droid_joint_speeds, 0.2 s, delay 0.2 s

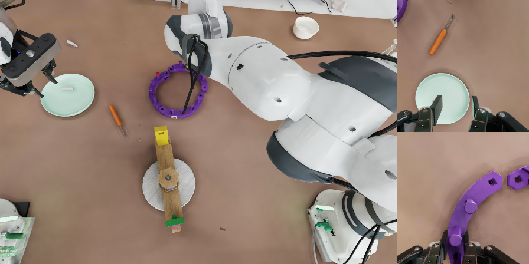R joints 78 68 -56 -79 59 117 137, 565 -68 17, 1 -1 -100, -83 56 -1, 25. L joints 109 32 -137 -154 28 126 69, 335 354 208, 0 1 -100, -88 47 0, 47. Camera -3 7 706, 38 -11 -92, -4 -99 10

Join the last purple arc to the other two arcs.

[0.03, -0.01, 0.00, -0.02, 0.00, 0.01, 0.01, 1.00, 0.02, 0.00, 0.00, 0.00, 0.02, -0.01, 0.00, 0.47]
